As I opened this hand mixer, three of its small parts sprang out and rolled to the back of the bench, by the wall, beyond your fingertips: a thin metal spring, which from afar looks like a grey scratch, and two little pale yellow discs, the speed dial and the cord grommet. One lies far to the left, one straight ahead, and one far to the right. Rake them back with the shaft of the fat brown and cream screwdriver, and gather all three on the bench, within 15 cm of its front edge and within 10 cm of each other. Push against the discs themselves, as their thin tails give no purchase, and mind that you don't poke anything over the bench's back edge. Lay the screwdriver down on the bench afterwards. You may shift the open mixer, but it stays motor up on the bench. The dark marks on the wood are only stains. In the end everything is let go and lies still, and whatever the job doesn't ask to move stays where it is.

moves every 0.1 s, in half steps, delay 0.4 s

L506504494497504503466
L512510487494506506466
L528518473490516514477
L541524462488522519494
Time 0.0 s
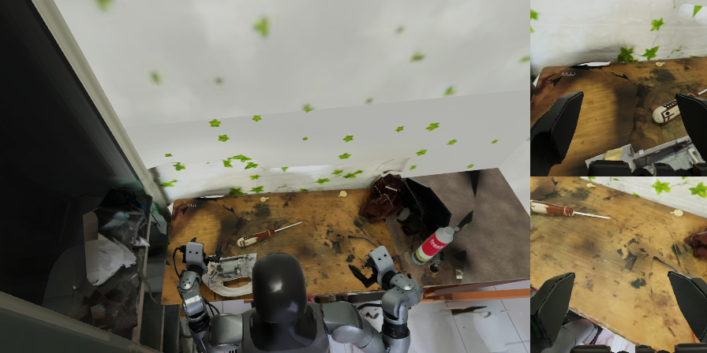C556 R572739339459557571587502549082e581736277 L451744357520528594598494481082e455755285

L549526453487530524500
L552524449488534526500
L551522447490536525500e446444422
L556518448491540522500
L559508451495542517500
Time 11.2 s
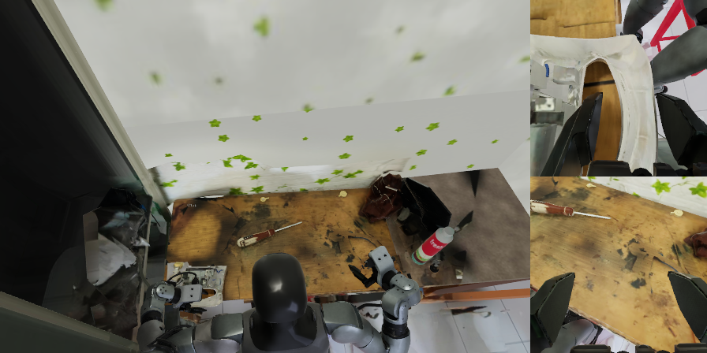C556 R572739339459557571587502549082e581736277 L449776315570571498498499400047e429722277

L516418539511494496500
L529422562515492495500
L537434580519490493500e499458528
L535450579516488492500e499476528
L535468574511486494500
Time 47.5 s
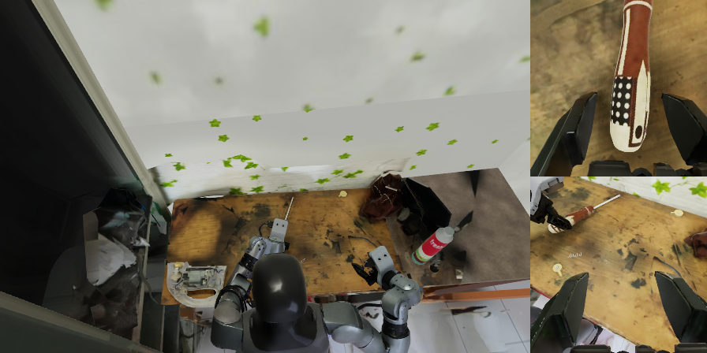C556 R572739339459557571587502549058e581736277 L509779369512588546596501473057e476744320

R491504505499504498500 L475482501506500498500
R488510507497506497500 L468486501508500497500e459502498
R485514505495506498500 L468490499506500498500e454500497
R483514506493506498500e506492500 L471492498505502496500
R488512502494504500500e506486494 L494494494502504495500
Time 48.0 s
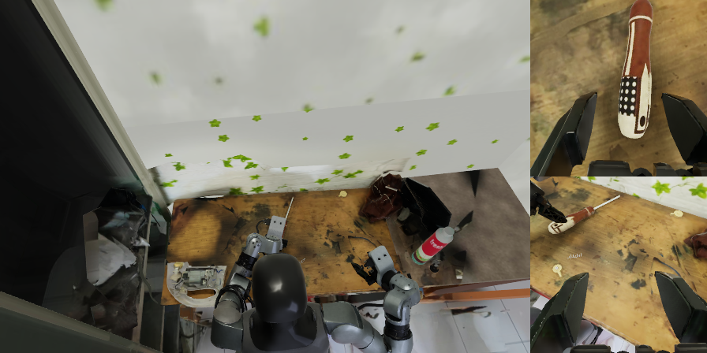C556 R571738340459556572587502548058e581734275 L507773369513587548596500473057e475744320

R480514503494504500500 L486496497503502497500
R479514506496508499500 L482496496504500499500
R473520508492510496500 L474496499
R472526506490510497500 L474494499506500498500
R472528504489510498500 L474496499e465498491
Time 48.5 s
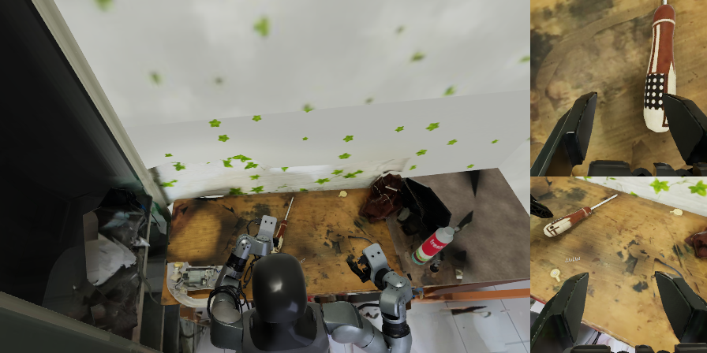C556 R569740342463558572589502545058e582735278 L500771369514585552596501473057e468744319

R468526505487510498500e520472501 L474496499505500496500e464498490
R465522508487510498500e524466508 L474496499
R466514500489504504500 L489496498503500497500
R465514498492504507500 L484496497504500499500
R472514504492508503500e517464488 L480496499
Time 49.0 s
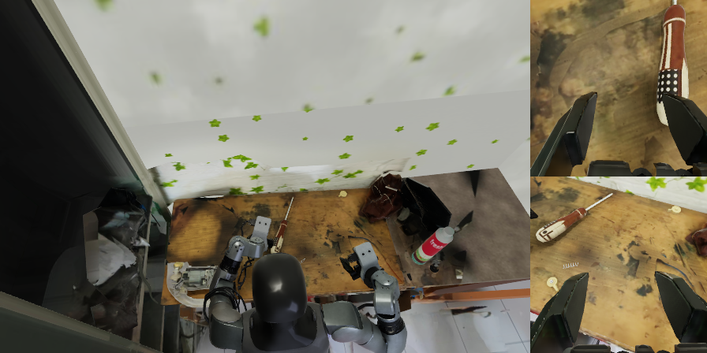C556 R564743345470559575593499538058e582736282 L494770369514583554596501473057e463744318

R466518506492508503500e524452489 L474494499504498499500
R465516508492510503500 L474494499504498499500
R466514512494512506500 L476494498505498496500
R467518508491512503500 L474494499e468492488
R470522506491514503500 L472494499506498498500e468490488
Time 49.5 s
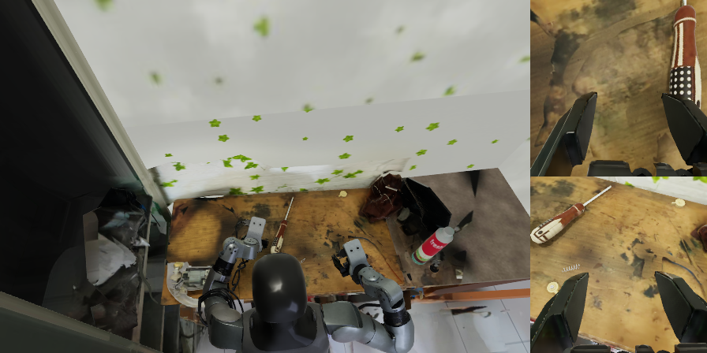C556 R559746346475564573594498534058e586731283 L490769369515581556596501473057e459744316

R472522506490514502500e512466528 L472494499
R472522504490514502500e513458531 L482494498
R472522504490514502500 L476494498504500499500
R472524504489516504500 L473492497
R475526503486516503500 L472492499506498498500
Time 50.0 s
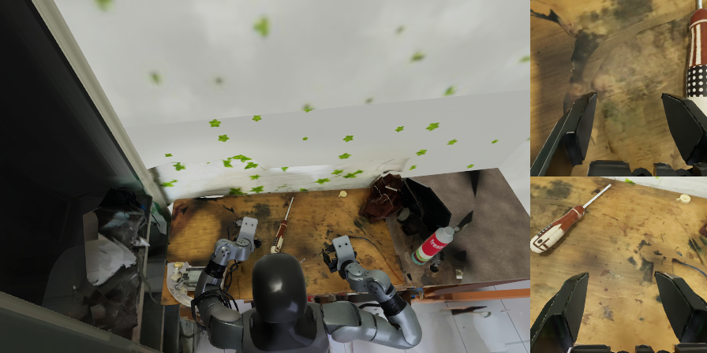C556 R552748350480565573596499527058e589724288 L485767369515579559597501474057e453742314

R479528501486516503500 L469490503506496500500
R480530499486518503500e490484550 L468492501506496500500
R482534498484520502500 L465492502505496502500e472486487
R487538494480520499500 L465492502505496502500e471486485
R489542493478520497500 L469492503
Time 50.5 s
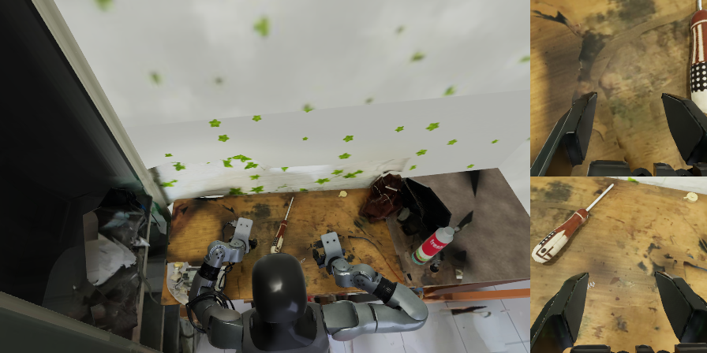C556 R545750354484567573597498522058e590714297 L481766368518578560596499472057e449741312

R493538498479520495500 L477492500504498499500
R491534499481518494500 L470490500504498501500
R492532501481518494500 L467490501506496500500
R491528503482518496500 L465490502507496502500
R491524505483518495500 L463490503507496502500
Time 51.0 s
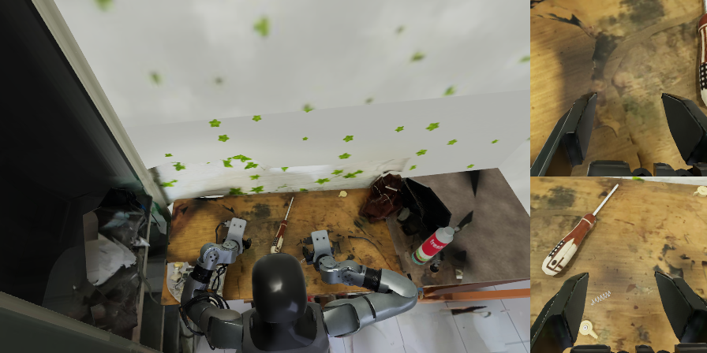C556 R538754356488568573599502515058e587715309 L476764368518576562596499473057e445739310

R491518510485518495500 L463488503505496502500
R491516512487516492500e445576507 L463488503505494502500
R494516513487516492500e452550513 L465488502505494502500
R496514512489516493500 L465488502505494502500e479482482
R496516512491516493500 L463488503505496502500e476480481
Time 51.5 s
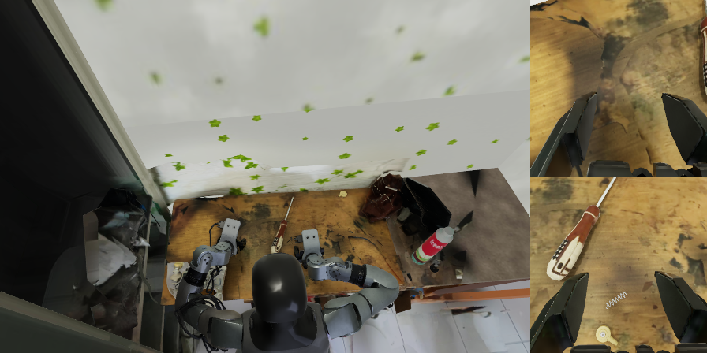C556 R531759358494573569600503506058e579728316 L471762367520574564596498472057e441737307

R485522505490514497500 L465488502505496502500
R483522506489514498500 L470490500
R483522506490514497500 L465486502507494502500
R483522506488516496500 L463486503507494502500
R482524504488516496500 L463486503507494502500
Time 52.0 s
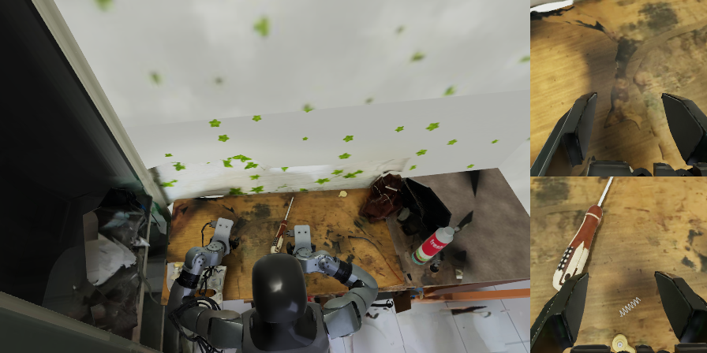C556 R527762361499576565600502499058e569736319 L467760367520573565596498472057e438735304

R484524504489516498500 L463484505508496504500
R483526500487514498500 L463484503505496502500
R486520503489514498500 L465484502506496504500
R487516505490512497500 L465486502505494502500
R490516502491512499500 L467490501505494502500
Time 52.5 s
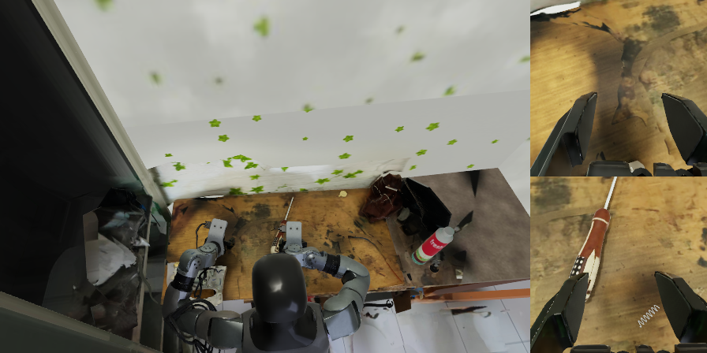C556 R521764365505578563600501491058e564734326 L463758366521571567596497472057e435733301

R490514502491512499500 L469488503505494502500
R492512501491512499500 L470488505506494504500
R492508503493510498500 L472490504506494504500
R496508501493508498500 L472490504504494505500
R496506501493508498500 L474490503504494505500
